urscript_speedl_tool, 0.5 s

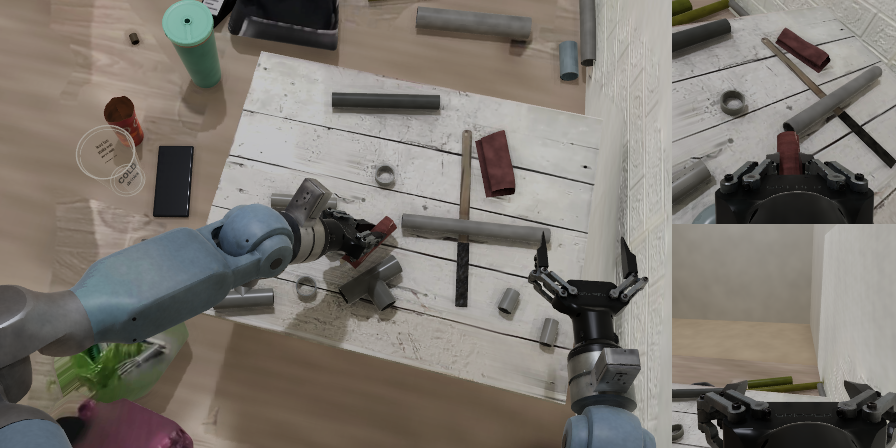R 330 1067 345, 6 26 96, 100 0 -7, 104. L 68 1269 414, 59 76 29, 66 -24 -71, 21. Camera 1311, 0 95 32, 100 0 0

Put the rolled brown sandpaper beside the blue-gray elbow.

speedl(in_tool([0.000, 0.000, 0.000, 0.00, 0.00, 0.00]), a=5) # right
rq_move(0) # right
speedl(in_tool([-0.013, -0.005, 0.019, 0.01, -0.01, 0.00]), a=5) # left
rq_move(142) # left
